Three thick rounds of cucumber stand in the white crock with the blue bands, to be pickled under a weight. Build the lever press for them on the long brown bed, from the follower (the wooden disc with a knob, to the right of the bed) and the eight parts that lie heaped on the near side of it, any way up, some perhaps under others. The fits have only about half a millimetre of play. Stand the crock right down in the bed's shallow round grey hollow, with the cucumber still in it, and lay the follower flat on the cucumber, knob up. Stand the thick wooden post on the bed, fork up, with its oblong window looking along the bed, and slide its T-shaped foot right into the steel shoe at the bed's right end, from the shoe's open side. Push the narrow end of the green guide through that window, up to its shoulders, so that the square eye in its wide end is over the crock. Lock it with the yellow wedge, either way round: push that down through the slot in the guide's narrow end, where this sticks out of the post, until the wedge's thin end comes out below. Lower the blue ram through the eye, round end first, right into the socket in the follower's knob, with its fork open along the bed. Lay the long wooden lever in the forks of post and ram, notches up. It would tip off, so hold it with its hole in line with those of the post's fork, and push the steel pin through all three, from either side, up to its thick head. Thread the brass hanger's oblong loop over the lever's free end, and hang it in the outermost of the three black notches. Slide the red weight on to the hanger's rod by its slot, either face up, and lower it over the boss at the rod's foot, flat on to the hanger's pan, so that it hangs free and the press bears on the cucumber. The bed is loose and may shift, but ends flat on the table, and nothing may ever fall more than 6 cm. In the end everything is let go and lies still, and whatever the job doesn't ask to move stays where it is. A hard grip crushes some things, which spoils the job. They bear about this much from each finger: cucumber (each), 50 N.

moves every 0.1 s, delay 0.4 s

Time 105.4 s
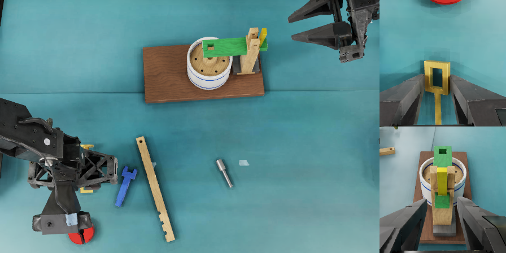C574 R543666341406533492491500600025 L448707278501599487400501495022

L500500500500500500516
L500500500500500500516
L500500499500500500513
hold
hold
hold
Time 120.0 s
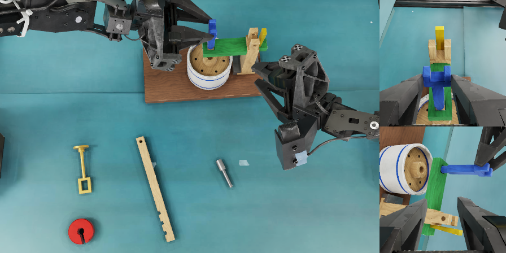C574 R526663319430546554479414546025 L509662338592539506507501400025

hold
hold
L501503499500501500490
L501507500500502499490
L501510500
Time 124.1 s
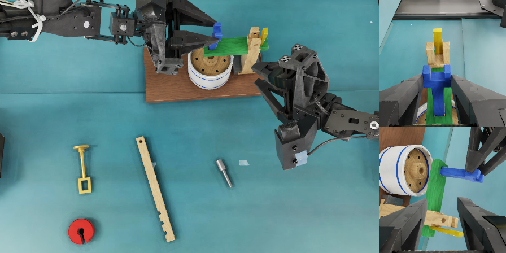C574 R526663319430546554479414546025 L511665338596528505505502400025

L489547500496499510490
L489550499496499511490
L489552499496499512490
L489553499496499512490
L489555499496499513490
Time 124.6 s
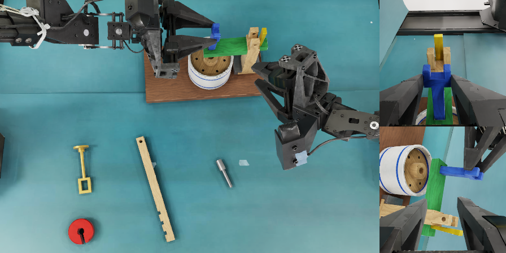C574 R526663319430546554479414546025 L511665338598517507506503400025

L488558498496499513490
L488558498496499514490
L487560498496499514490
L487564498496499515490
L487563497495499515490
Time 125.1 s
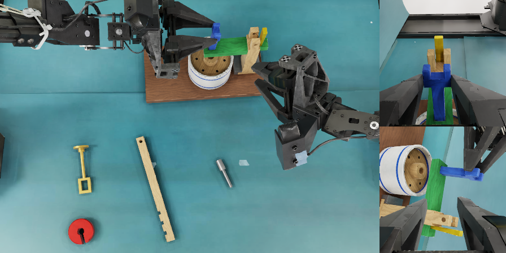C574 R526663319430546554479414546025 L511665338599515507506503400025

L486565497495499516490
L486567498495499516490
L485569498495499517490
L500500500500500500490
L500500500
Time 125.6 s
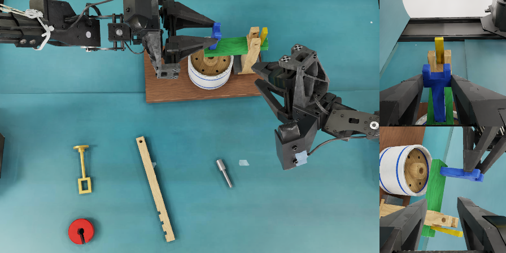C574 R526663319430546554479414546025 L511665338599512507507503400025

L499504499
L498507499
L498507499
L496506499500500496490
L494504498500500490490
L495505499500500492490
L497505500
L498505499
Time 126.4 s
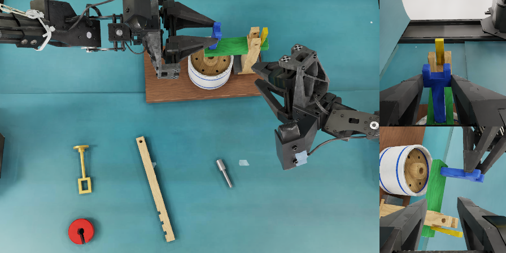C574 R526663319430546554479414546025 L511665338599510507507503400025

L499505500
L499504500
L499505500
L499505500
L499504500
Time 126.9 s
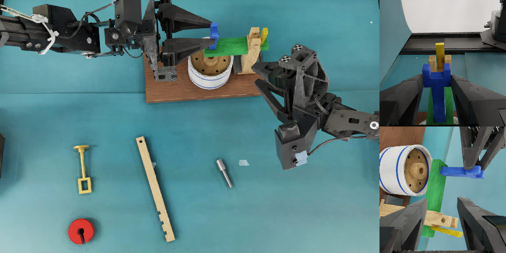C574 R526663319430546554479414546025 L510665338600502507507503400025

L499504500
L499504499
L499504500
L499504500
L499504499
L499507499
L500510500
L500510499
L499513499
L500506499
L500505500
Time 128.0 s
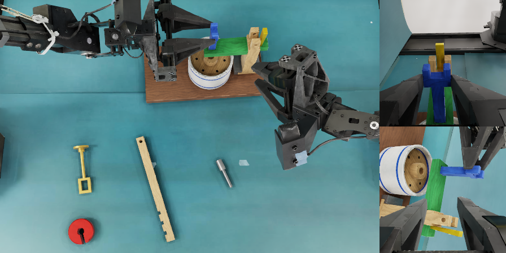C574 R526663319430546554479414546025 L510665338600501507507503400025

L500507499
L500509499
L500508499
L500508499
L500508499
